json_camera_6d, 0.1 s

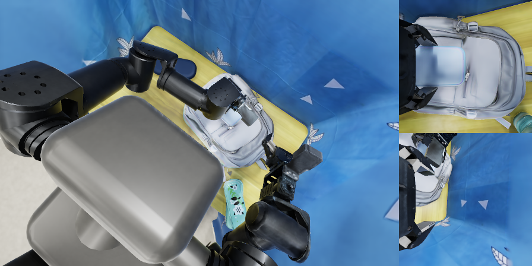R 293 29 599, 45 -61 65, 85 53 -8, 107. L 117 -112 815, 2 13 99, -73 68 -7, 95. Camera 893, 0 -13 -99
{"right": {"position": [0.293, 0.029, 0.599], "rotation": [0.293, -0.587, -0.754, 0.845, 0.528, -0.083], "gripper": 0.107}, "left": {"position": [0.117, -0.112, 0.815], "rotation": [0.683, 0.722, -0.106, -0.730, 0.679, -0.074], "gripper": 0.095}}

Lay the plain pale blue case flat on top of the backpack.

{"right": {"position": [0.293, 0.029, 0.599], "rotation": [0.293, -0.587, -0.754, 0.845, 0.528, -0.083], "gripper": 0.107}, "left": {"position": [0.120, -0.110, 0.817], "rotation": [0.671, 0.735, -0.099, -0.742, 0.666, -0.075], "gripper": 0.074}}
